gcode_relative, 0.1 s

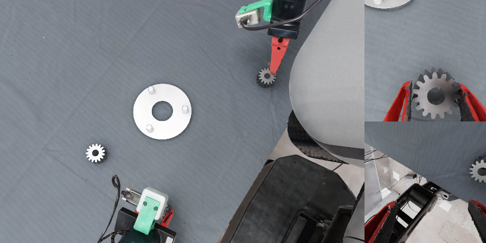R 192 -188 151, -28 51 -81, 16 -81 -57, 68. L 236 181 66, 4 -61 -79, -98 -16 7, 42. Camera 200 150 708, 14 -22 -96, -84 -54 0

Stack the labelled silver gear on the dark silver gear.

T1 G91 G1 X3.0 Y4.3 Z-1.6 A2.3 B-0.2 C-0.6 S67.8
T2 G91 G1 X1.8 Y-4.4 Z1.8 A-1.9 B-0.1 C-0.5 S0.0
